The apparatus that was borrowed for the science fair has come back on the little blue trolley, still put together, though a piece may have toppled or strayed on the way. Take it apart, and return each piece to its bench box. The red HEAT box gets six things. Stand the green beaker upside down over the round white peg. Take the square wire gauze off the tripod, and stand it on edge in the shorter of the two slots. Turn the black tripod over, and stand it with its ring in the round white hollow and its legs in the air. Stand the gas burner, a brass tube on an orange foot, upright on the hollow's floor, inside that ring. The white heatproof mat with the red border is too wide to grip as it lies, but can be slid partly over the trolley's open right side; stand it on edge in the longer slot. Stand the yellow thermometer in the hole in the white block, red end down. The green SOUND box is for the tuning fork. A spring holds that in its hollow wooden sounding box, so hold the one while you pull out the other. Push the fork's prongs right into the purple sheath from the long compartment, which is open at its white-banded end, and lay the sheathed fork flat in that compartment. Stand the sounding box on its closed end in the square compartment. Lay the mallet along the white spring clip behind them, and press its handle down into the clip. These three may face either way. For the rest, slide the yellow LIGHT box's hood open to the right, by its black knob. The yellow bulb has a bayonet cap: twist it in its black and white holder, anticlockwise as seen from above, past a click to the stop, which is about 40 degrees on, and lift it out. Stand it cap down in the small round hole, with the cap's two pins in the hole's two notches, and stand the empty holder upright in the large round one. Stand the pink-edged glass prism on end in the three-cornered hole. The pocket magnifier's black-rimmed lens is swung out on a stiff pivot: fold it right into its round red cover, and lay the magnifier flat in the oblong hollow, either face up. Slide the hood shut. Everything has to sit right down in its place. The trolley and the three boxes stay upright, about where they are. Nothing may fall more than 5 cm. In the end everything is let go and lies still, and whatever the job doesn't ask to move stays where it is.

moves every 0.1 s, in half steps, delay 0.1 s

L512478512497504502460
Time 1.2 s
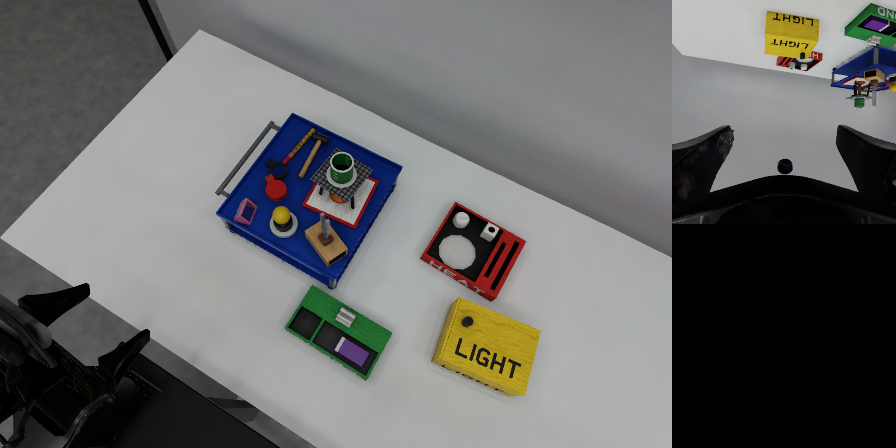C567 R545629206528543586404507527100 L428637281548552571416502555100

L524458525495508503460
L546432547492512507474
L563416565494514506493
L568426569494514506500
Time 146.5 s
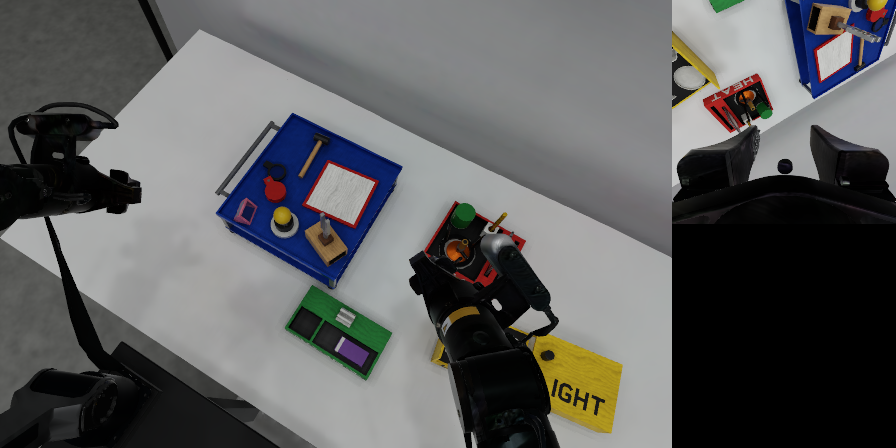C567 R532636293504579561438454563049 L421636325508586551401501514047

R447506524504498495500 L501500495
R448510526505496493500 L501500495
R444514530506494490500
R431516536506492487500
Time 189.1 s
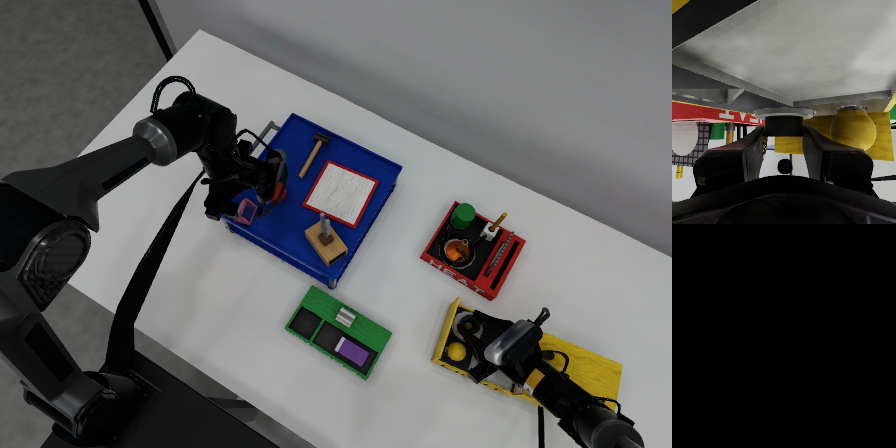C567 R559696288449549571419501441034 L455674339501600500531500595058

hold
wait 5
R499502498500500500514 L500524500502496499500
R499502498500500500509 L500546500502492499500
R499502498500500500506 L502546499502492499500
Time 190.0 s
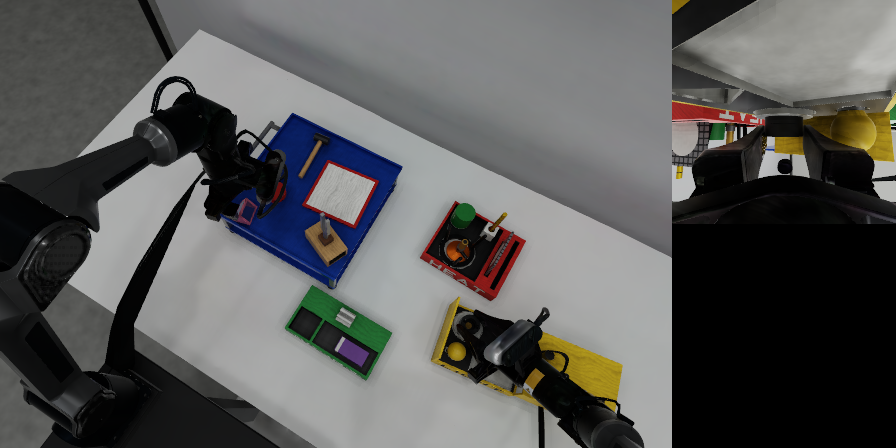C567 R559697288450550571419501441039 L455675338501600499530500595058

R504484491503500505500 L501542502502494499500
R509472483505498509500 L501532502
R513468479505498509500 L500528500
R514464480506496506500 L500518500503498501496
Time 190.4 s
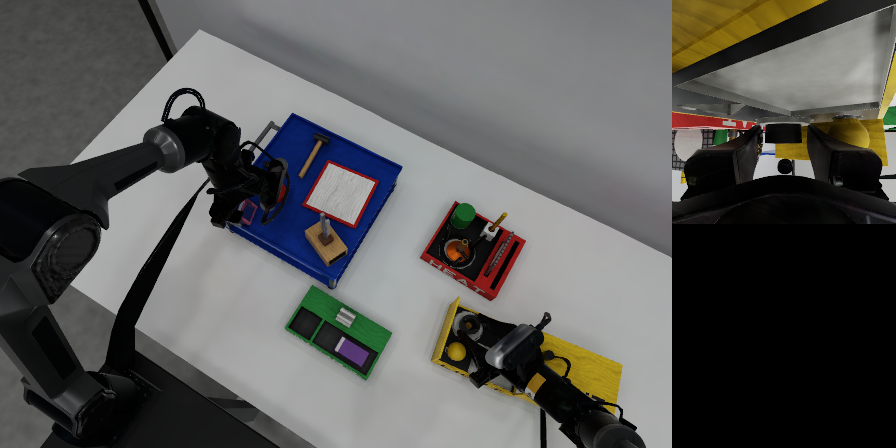C567 R561697286450551570418500442043 L455681338501600500528500596058

R511466482505496504500 L500508500
R507470484503498505500 L500504500500500500500
R504472486503498505500 L502502499
R504472486503498505500 L502500499
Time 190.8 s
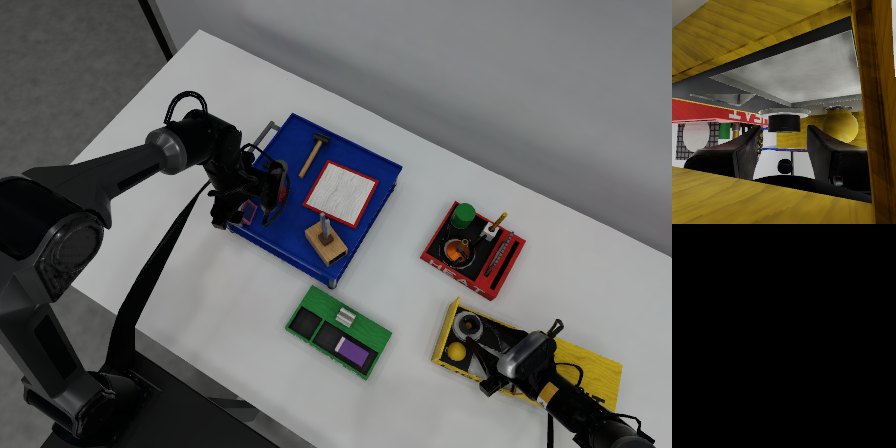C567 R563695283450550570419500442043 L455683339500600500528500596055

R503474489505498504500
R501480497504498502500 L503500501502502499495
R498486504504498500500 L503500501502502499495
R496486505 L503500501502500499460
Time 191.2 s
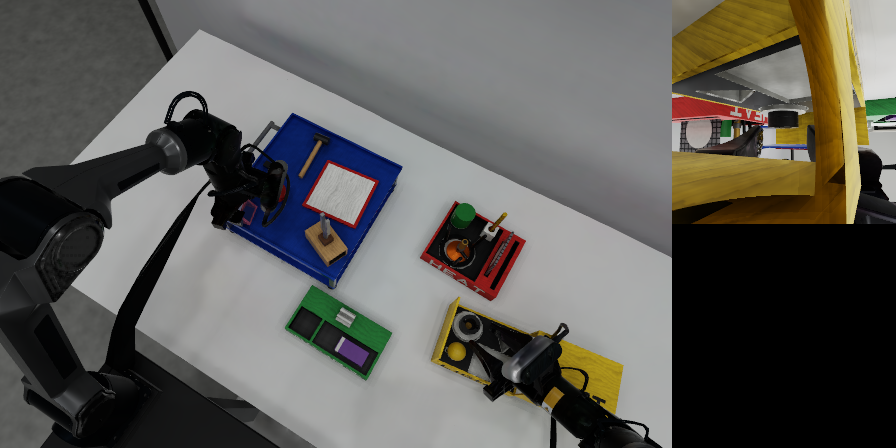C567 R564694282450550570419499442043 L455683339500600500528500596051

R498486504 L503500501500500500460
R499486503 L502500499500500500461
R499486503 L502500499500500500461
R498486504 L503500501500500500461
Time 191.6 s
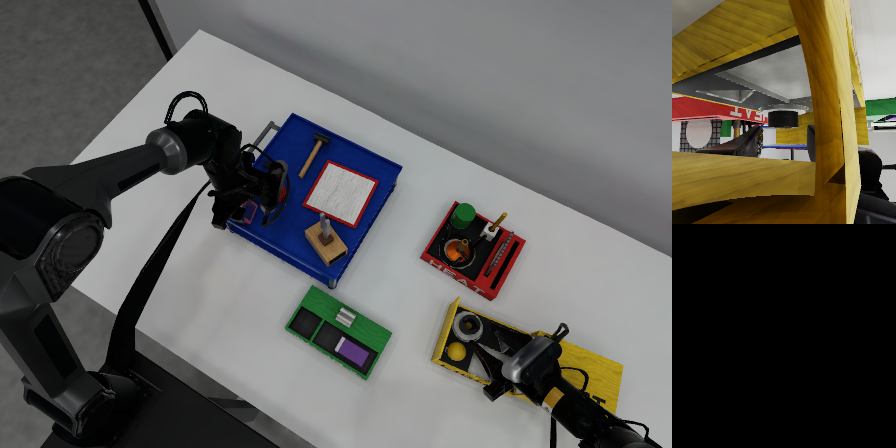C567 R564694282450550570419500442043 L455683339500600500528500596040

R498488504
R498490504
R498492501
R498494501
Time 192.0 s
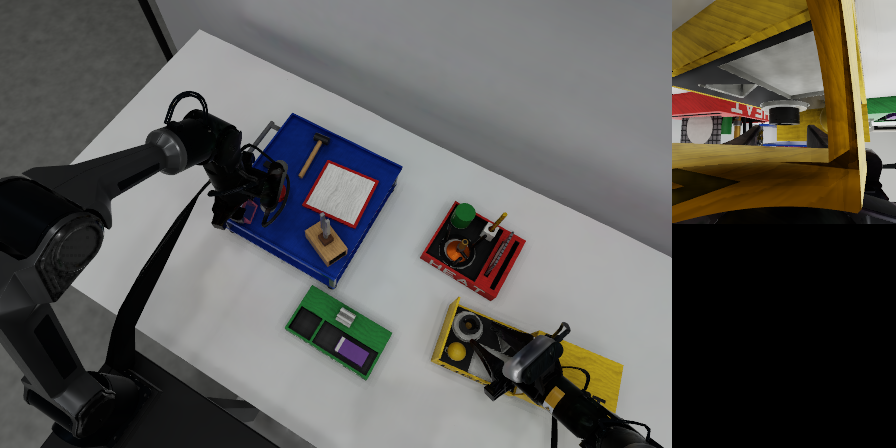C567 R564693282450550571419500442043 L455683339500600500528500596040

hold
hold
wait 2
R488474507503504505500 L508466498501496495490
R479446515508508509500 L517432493504492491490
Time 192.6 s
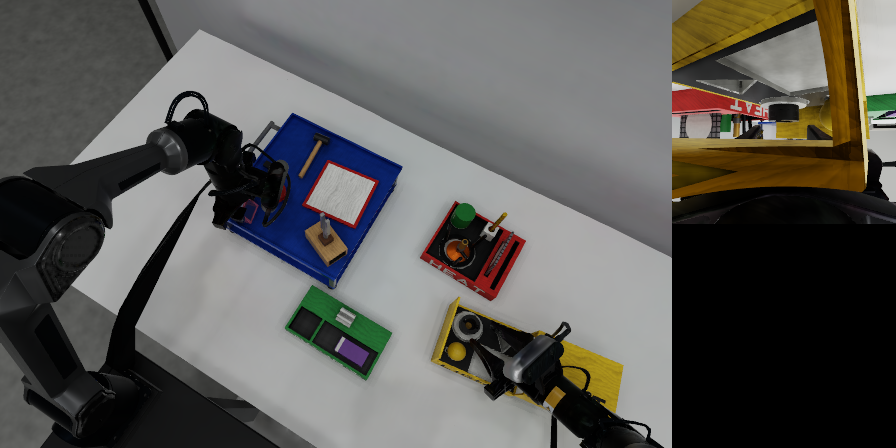C567 R564692282449549571419500442043 L456683339501600500528499596040

R462410522512514516500 L535400480505486481490
R453390527516518523500 L548380467504482472490
R449378527518518527500 L560384456502478464490
R451376526521518527500 L565392448500478461490
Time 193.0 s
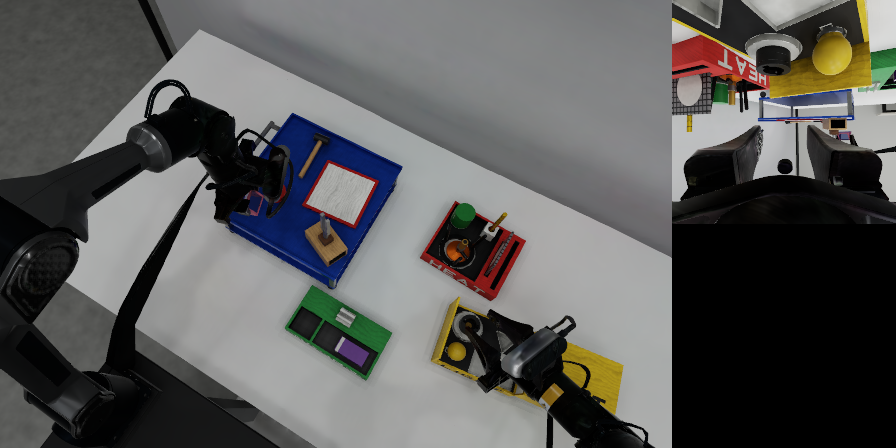C567 R558677285450540577416499447043 L461669337510599504522494597040

R459398521516514523500 L571400443496476458490
R471420517514512520500 L571408440493478456490
R485456511507508512500 L567420440488480459490
R496482505502504508500 L562430443485482462490
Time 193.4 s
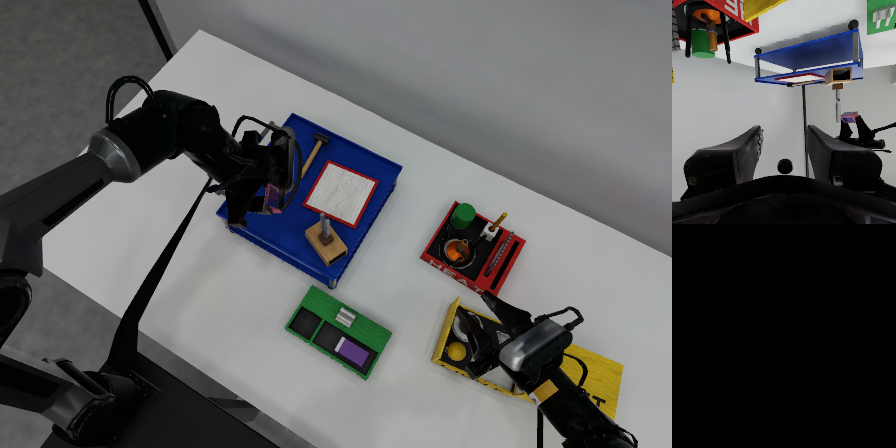C567 R551661289452526584413494452043 L473653329532594506509490599040

L551440449486484469490
L551444449483486471490
L556444449480486470490
L551450456481488472490
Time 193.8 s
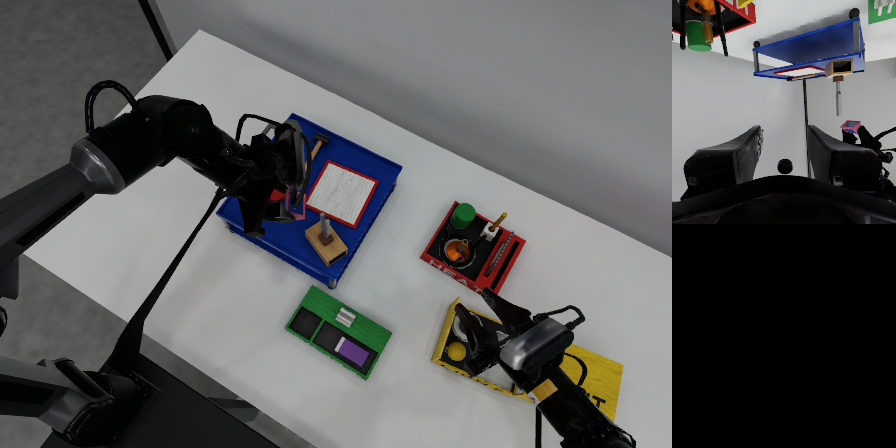C567 R550659289452525584412493452043 L483645322547588503499497600040

L555450456478488471490
L562448455476486470490
L552454463479488475490
L559456466474488476490
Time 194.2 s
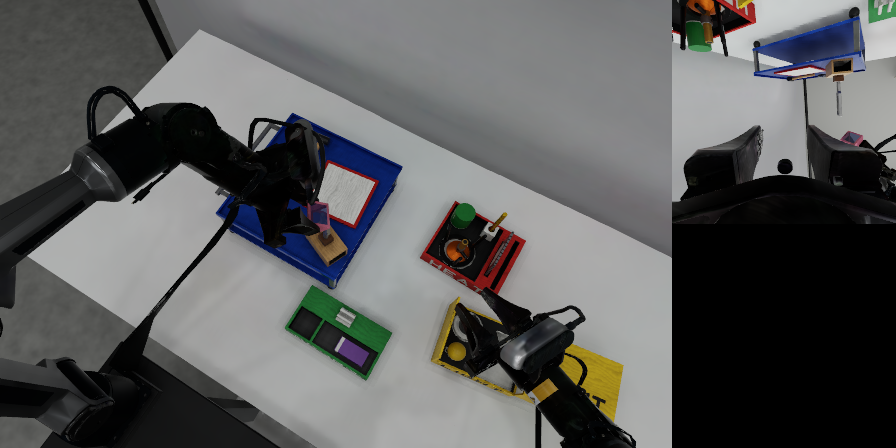C567 R550659289452525584412493452043 L492639315558581495494510599040

L567456468471486473490
L555466475476490479490
L561476474470490480490
L569480476466488481490
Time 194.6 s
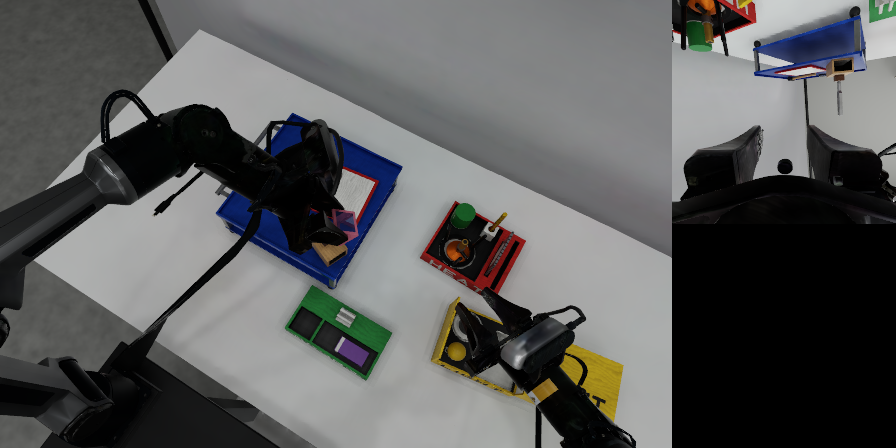C567 R550659290452524584412492453043 L501634309567573488490525596040

L582488473457486481490
L587494475452486482490
L586504477451488484490
L586512480452488489490
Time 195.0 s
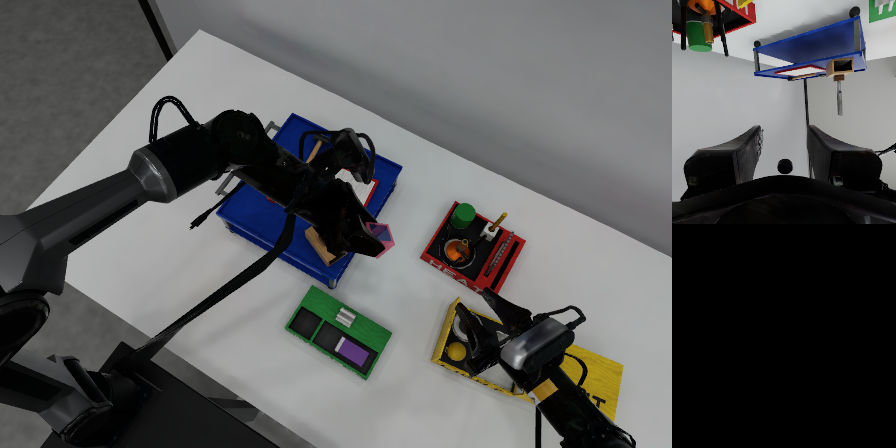C567 R550659290452524584412492453043 L513635305574563477488547587040

L557506487465490492490
L554514489467490496490
L559520491465490495490
L553518492470492497490
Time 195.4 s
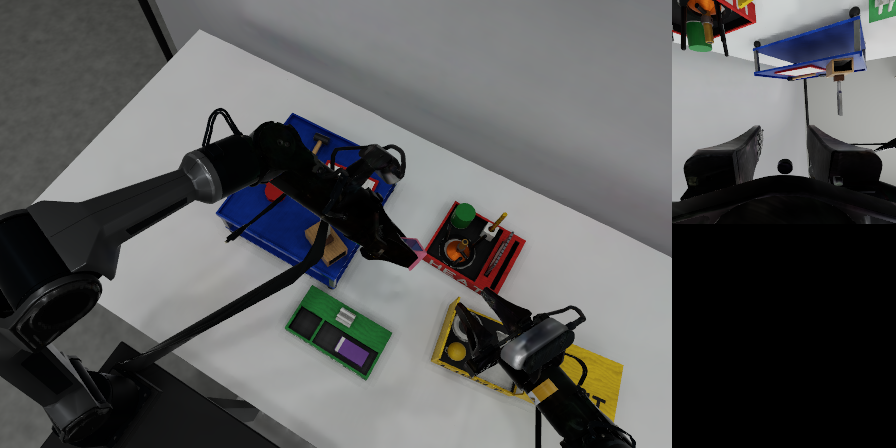C567 R550659290452524584412492453043 L524640302576556468485564575040

L552528490468492498490
L555534491467490499490
L551530491469492499490
L548536491469492502490
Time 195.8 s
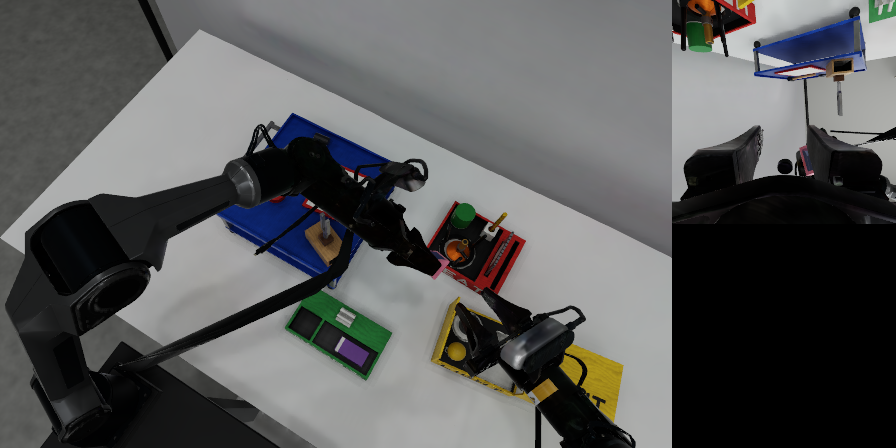C567 R550660289452524584412492453043 L533647300578550462481576562040

L543534491470492501490
L539532491475492501490
L534526492478492501490
L523510496486494499490
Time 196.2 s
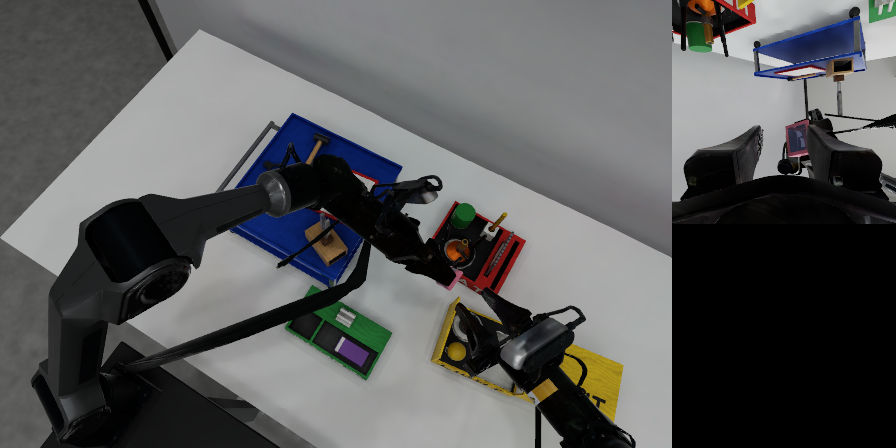C567 R550660289452525584412492453043 L539656298578547458476584549040

L518506499487496498490
L516504500489496497490
L515504498490496499490
L513502495490496499490
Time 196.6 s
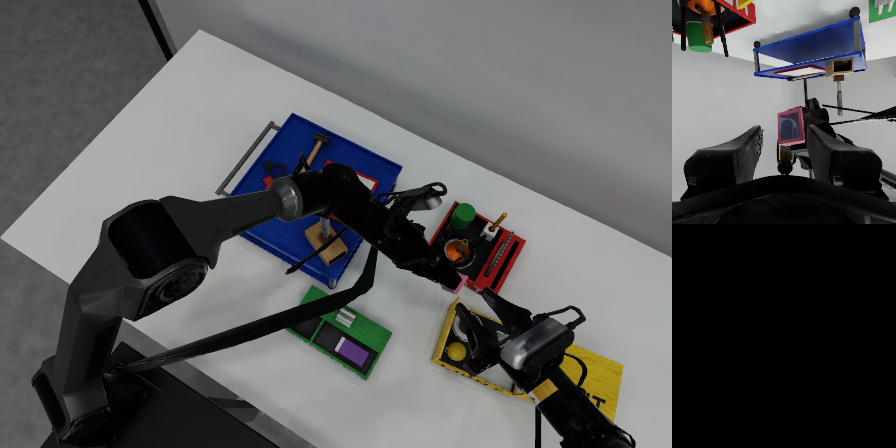C567 R550660289452524584412492453043 L542660297578545457474587543040

L511500496492498498490
L512500497492498498490
L513500499492498498490
L511498498492498498490
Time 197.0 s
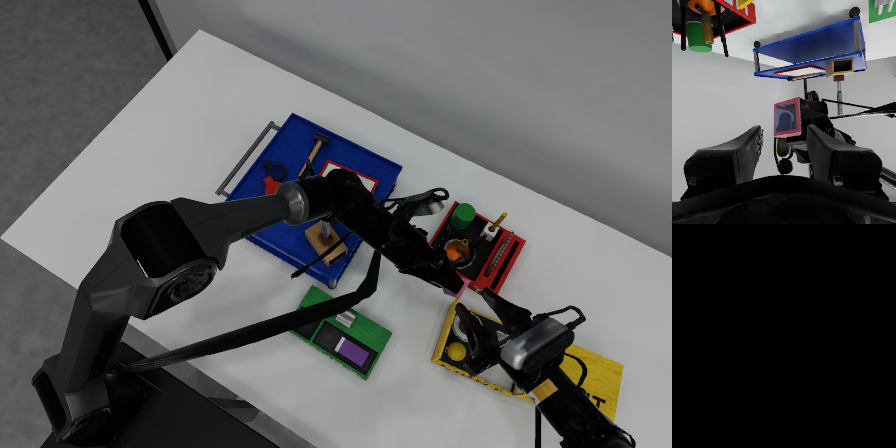C567 R550660289452524584412492453043 L543663297578544456472588539040

L508494498495498499490
L506488499
L504484500
L503484501
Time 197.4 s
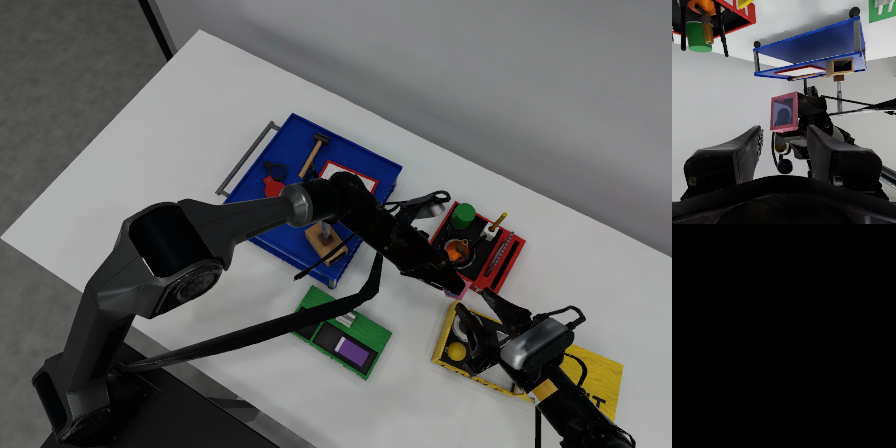C567 R550660289452524584412492453043 L544664296578544455471588537040

L503486501
L503486501
L503488501
L501488502
L500490500
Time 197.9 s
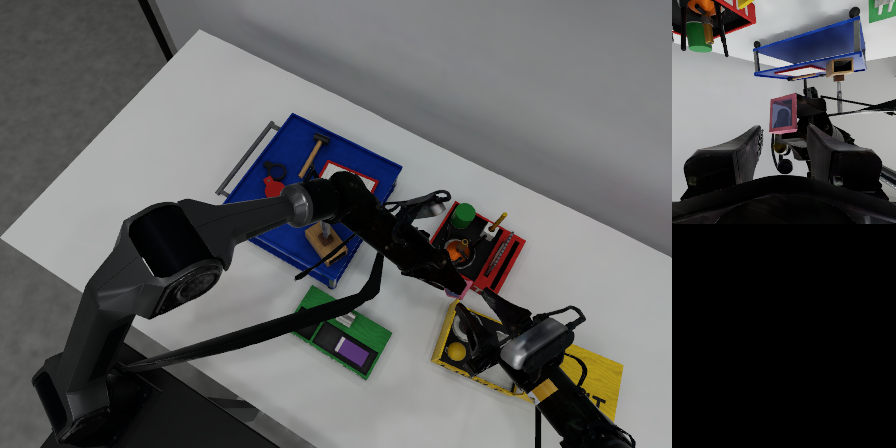C567 R550660289452525584412492453043 L545664296578544455471589536040

L500492500
L500492500
L500494500
L500494500
hold
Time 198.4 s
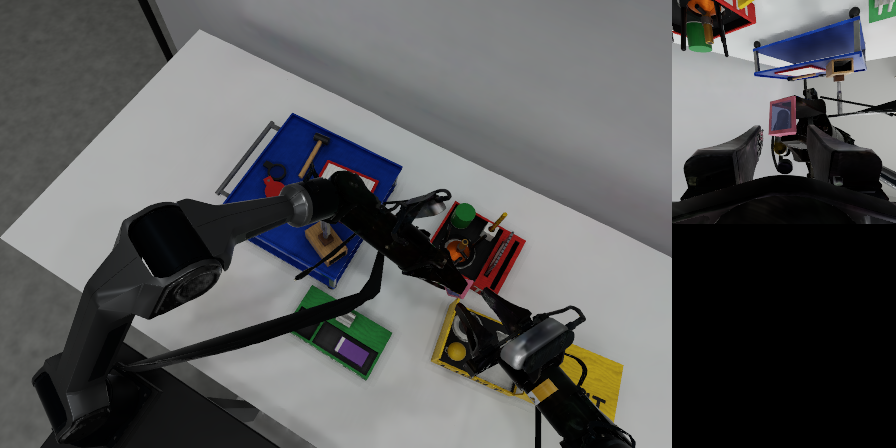C567 R550660289452525584412492453043 L545663296578543455472589536040

hold
hold
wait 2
R497508518
R493514532
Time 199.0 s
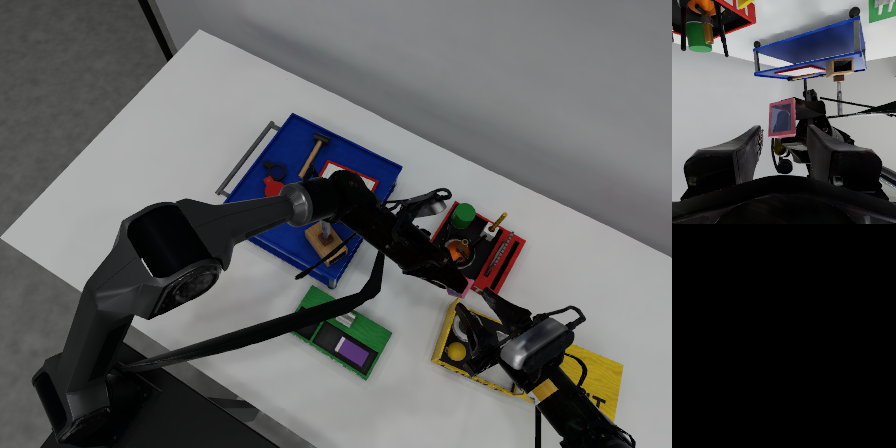C567 R550660290452525584412492453043 L545663297579543455472589536040

R493514539
R495508535500502496500
R497506530
R497504527
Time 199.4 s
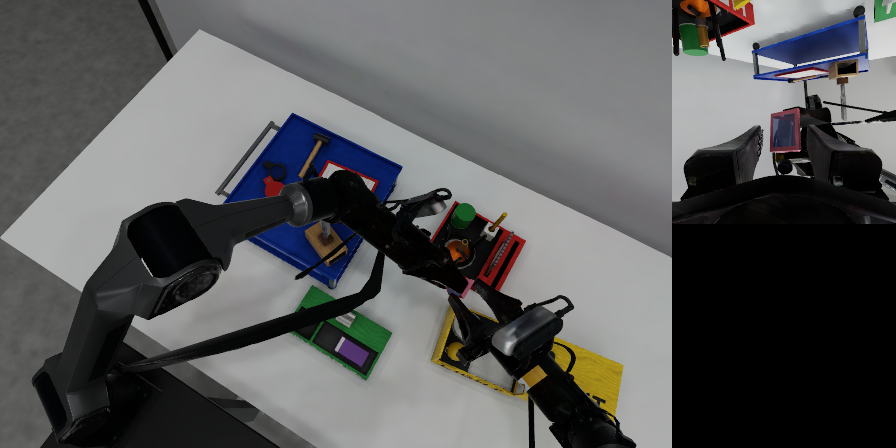C567 R549662294452525584412491453043 L545663297579543455472589536040

R496504525
R497502523
R499502519
R499494510502500499500
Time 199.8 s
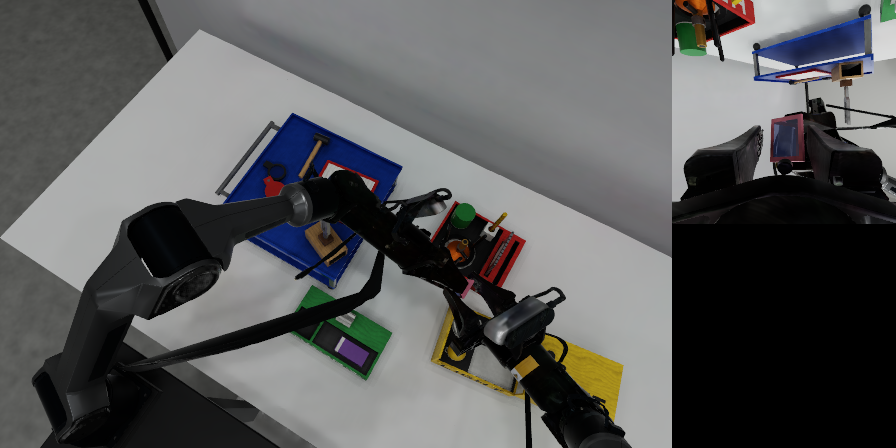C567 R547663297452525584412492453043 L545663296579543455472589536040

R498488501504500500500
R498488501
R498488501
R498490501
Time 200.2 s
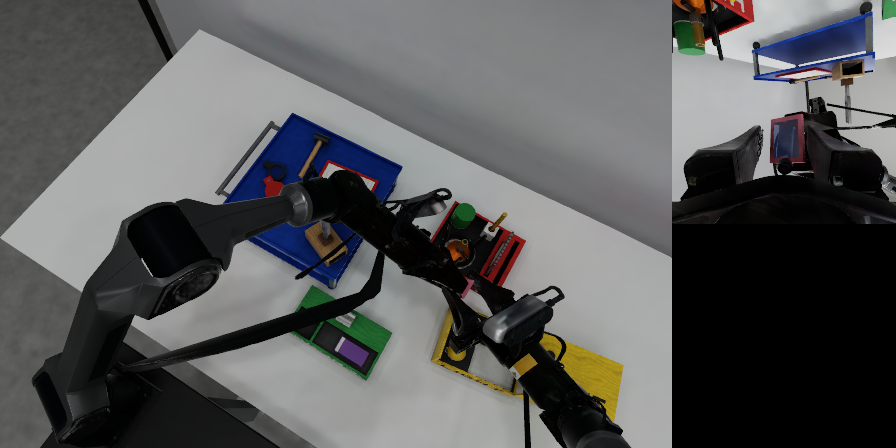C567 R547663297453524585412491453043 L545663296579543455472589536040

R498492501
R498492501
R500490500502498499460
R500492500502498499460
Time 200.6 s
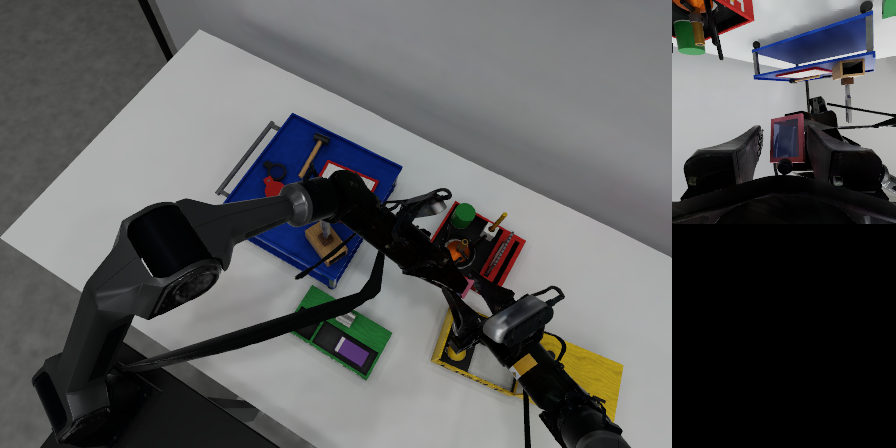C567 R547663298452524585412491453036 L545663297579543455472589536040

R500492500502500499472
R500494500502498499472
R500494500502498499472
R500496500
R498496501
R498496501
R500496500
R500496500
R501496502
R500496500
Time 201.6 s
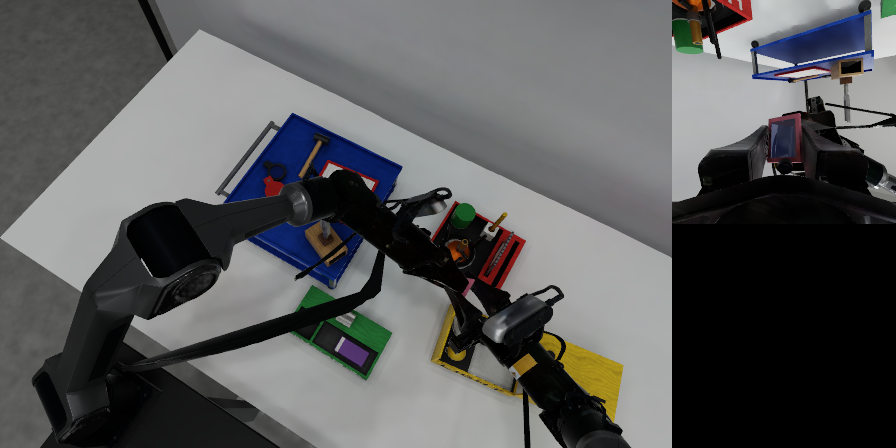C567 R546662297452524584412491453029 L545662297579543456472589536040

hold
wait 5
L499502498502500499514
L499502498502500499512
L498502501500500500509
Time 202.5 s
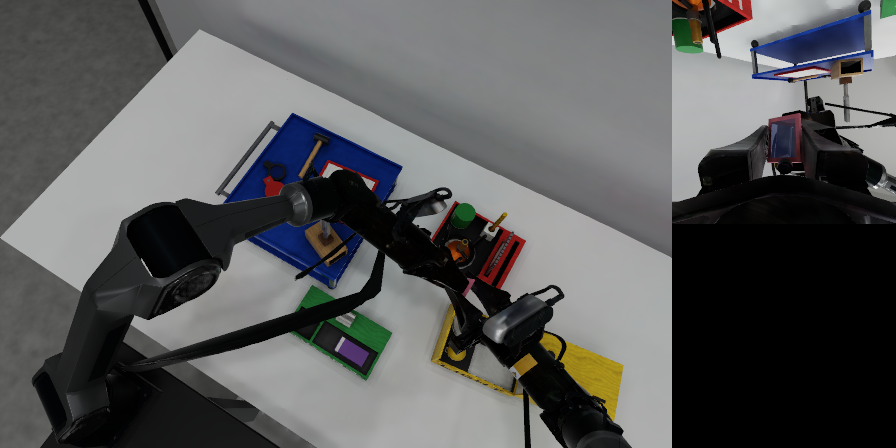C567 R546662297451523584413492452029 L545662296579543455473589537045

R504506502
R504508502
R504510502
R504510502 L475488512
R504508502 L450474522500500504500
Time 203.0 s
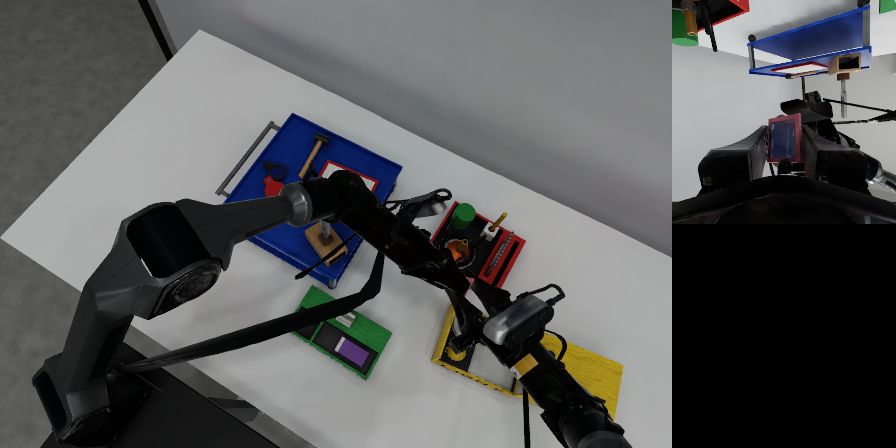C567 R546661297451522584413492451029 L544662296578543455473589537050

R503508501 L434460527505500504500
R501506502 L427454533510498506500
R500504500 L429458530510498506500
R489516509496508498490 L428460528514496508500
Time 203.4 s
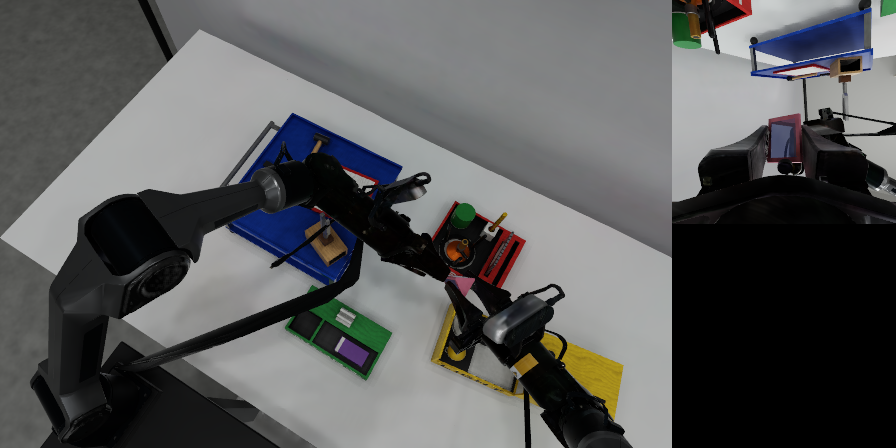C567 R546661297451523584413493452029 L535655300578545457471588539050

R477526520492516493490 L428462523515494510500
R470534524491518492490 L430464522516492512500
R466544522487520489490 L427466522517490513500
R468548521484522488490 L424470524520488514500
